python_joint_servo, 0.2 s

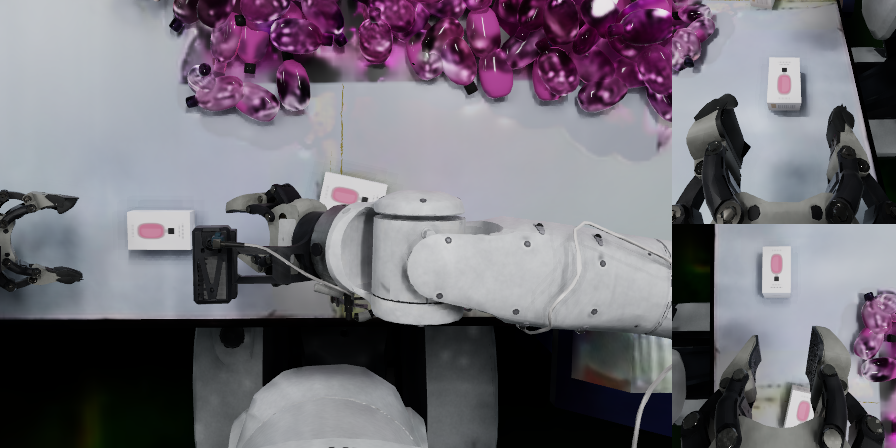R joints -37 -58 9 -118 -41 -8 50, 238 104 134, 0 71 -71, 100 0 0, 44. L joints 22 -14 29 -81 82 -30 64, 224 309 87, 0 -91 -41, -100 -1 1, 75. Camera 328 -5 863, -12 1 -99, -1 -100 -1
right.servo_j([-0.640, -1.009, 0.148, -2.052, -0.713, -0.132, 0.875])
right.gripper.move(0.044)
left.servo_j([0.384, -0.238, 0.512, -1.414, 1.432, -0.517, 1.119])
left.gripper.move(0.075)

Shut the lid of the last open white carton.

right.gripper.move(0.045)
left.servo_j([0.368, -0.218, 0.508, -1.427, 1.446, -0.532, 1.128])
